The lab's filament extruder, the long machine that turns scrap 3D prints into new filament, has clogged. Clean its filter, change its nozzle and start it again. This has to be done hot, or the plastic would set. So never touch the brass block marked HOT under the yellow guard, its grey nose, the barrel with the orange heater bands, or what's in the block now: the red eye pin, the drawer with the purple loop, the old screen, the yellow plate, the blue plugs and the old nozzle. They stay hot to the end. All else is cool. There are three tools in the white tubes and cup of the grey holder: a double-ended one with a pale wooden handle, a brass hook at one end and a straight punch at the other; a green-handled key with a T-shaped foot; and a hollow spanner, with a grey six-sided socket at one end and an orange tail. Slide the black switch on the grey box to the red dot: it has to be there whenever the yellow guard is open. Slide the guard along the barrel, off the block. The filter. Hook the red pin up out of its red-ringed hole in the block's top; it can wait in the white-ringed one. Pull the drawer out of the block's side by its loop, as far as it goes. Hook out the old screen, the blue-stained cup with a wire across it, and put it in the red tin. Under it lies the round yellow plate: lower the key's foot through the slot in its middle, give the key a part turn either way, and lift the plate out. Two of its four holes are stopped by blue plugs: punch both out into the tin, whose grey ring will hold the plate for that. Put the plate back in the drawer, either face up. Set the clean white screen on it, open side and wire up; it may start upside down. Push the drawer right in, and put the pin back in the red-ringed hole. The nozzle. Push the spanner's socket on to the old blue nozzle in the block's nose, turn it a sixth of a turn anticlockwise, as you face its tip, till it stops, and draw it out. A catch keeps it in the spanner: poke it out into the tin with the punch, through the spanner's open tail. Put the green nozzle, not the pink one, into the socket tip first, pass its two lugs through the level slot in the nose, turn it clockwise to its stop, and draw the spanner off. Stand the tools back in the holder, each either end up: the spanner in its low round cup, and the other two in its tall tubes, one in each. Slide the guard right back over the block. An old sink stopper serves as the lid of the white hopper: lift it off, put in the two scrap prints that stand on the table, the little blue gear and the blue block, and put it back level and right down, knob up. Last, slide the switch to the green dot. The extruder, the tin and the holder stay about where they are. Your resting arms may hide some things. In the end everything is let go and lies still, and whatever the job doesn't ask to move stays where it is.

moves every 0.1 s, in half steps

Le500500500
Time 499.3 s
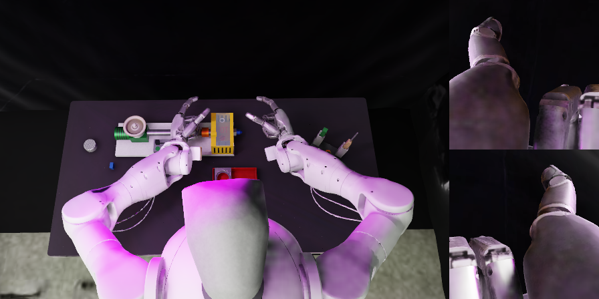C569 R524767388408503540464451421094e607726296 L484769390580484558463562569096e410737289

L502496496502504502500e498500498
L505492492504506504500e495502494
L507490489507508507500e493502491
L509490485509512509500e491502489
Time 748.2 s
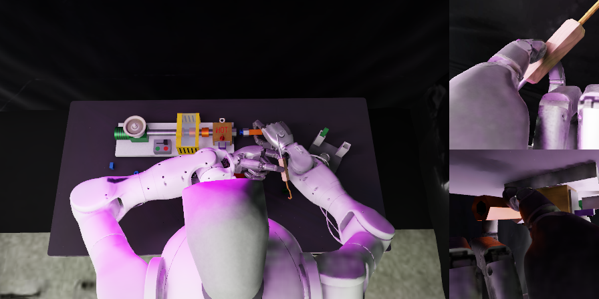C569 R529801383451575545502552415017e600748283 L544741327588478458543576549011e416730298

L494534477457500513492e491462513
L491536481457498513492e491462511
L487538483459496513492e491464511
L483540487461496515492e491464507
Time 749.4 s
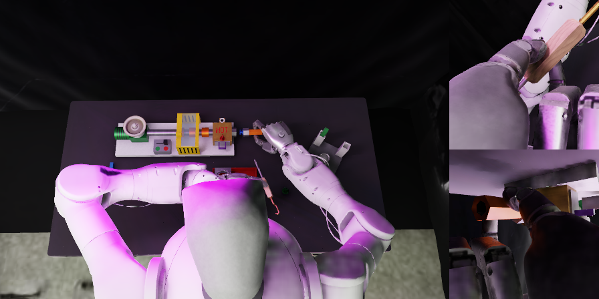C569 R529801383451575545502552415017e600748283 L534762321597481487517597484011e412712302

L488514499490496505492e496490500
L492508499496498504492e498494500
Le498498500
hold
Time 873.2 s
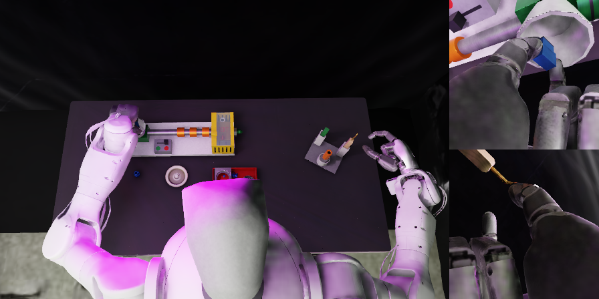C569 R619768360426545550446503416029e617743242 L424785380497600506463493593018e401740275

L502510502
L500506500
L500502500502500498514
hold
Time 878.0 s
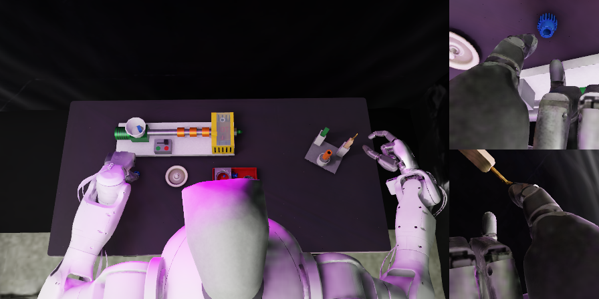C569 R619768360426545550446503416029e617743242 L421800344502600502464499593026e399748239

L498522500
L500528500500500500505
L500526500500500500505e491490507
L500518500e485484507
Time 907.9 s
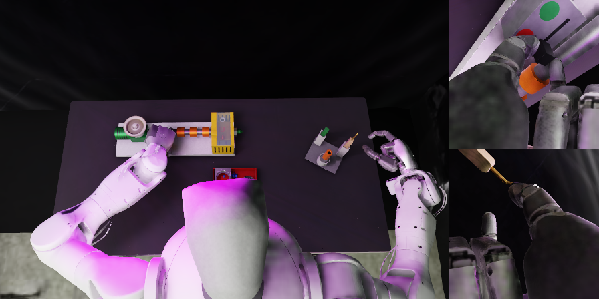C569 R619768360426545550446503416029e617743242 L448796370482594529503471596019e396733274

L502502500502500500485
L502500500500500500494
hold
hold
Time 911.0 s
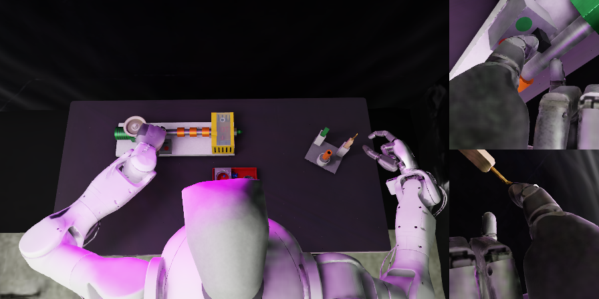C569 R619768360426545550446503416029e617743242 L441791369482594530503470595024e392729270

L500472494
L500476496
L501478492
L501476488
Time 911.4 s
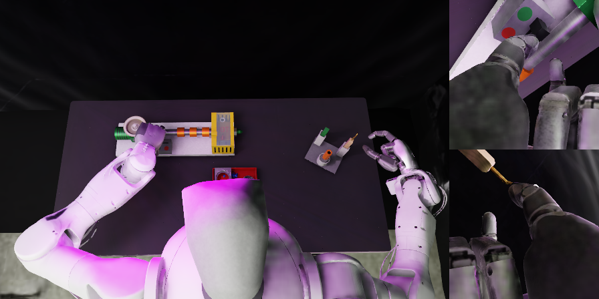C569 R619768360426545550446503416029e617743242 L441786367482594530503470595024e390727269

L501474488
L503474486
L503478488
L501480490
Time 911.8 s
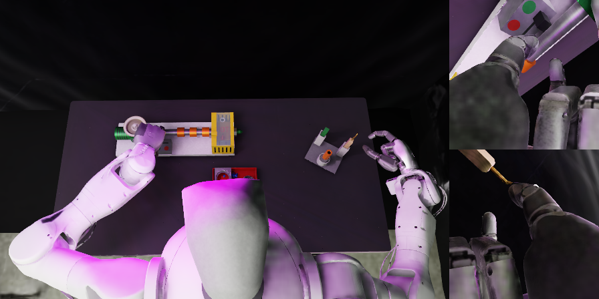C569 R619768360426545550446503416029e617743242 L442781365482594530503470595024e389725267

L501480490
L500488494
hold
hold
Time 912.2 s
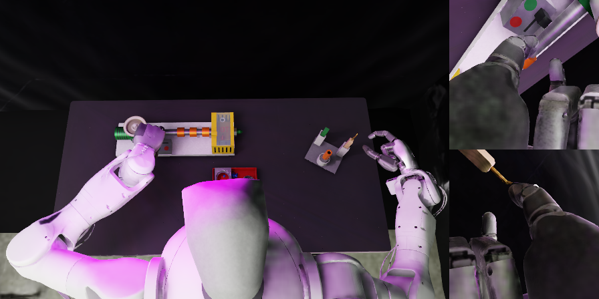C569 R619768360426545550446503416029e617743242 L442779364482594530503470595024e388724267

hold
hold
hold
hold
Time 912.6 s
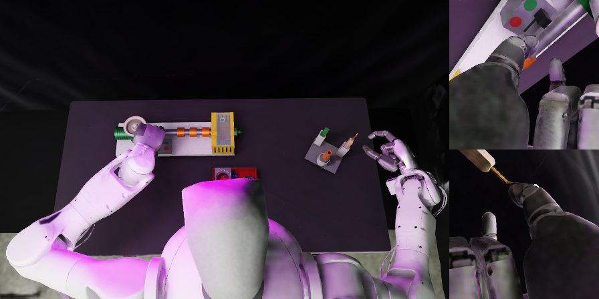C569 R619768360426545550446503416029e617743242 L442779364482594530503470595024e388724267

hold
hold
hold
hold
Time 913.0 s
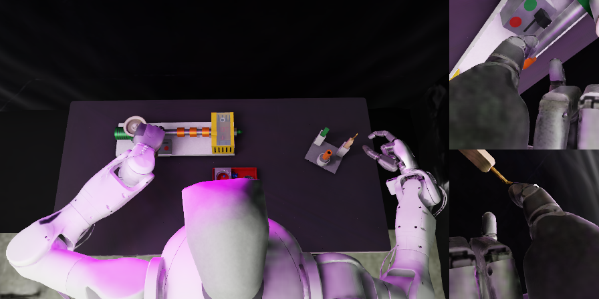C569 R619768360426545550446503416029e617743242 L442779364482594530503470595024e388724267

hold
hold
hold
hold
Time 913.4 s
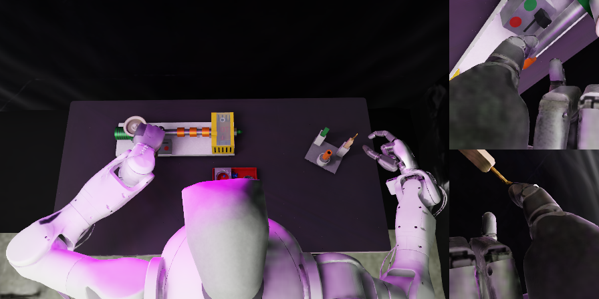C569 R619768360426545550446503416029e617743242 L442779364482594530503470595024e388724267

done
